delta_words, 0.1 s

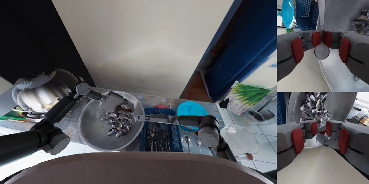R 3 648 287, -72 61 31, -68 -71 -19, 28. L -46 704 379, 70 71 6, -69 70 -20, 9. Base. Head 0 50. Camera 892, 0 77 63, 100 0 0

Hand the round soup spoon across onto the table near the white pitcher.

R right 1 down 2 open 7 L right 0 close 1 B500500500
